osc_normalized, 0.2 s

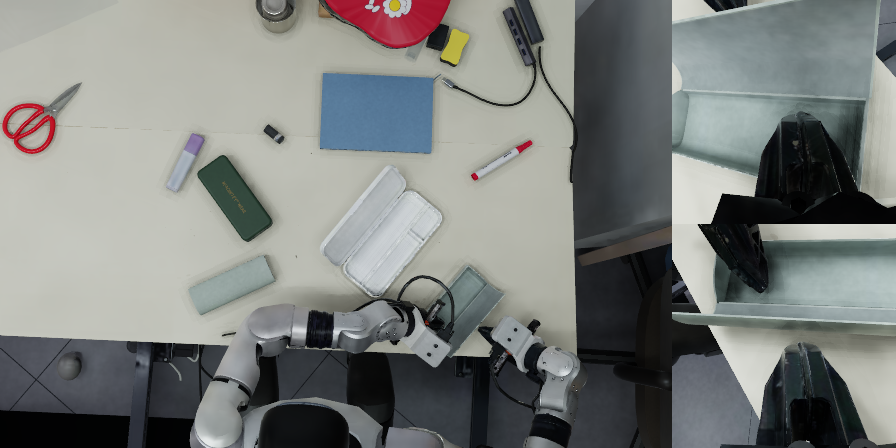R 173 -288 43, 30 65 -70, 85 -52 -12, 0. L 182 -212 20, -4 -68 -73, -78 48 -40, 0. Camera 223 -19 1372, 10 1 -100, 6 -100 0

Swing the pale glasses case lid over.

[0.007, 0.008, 0.003, 0.000, 0.000, 0.000, 1.00, 0.006, 0.007, -0.027, 0.000, 0.000, 0.000, 1.00]
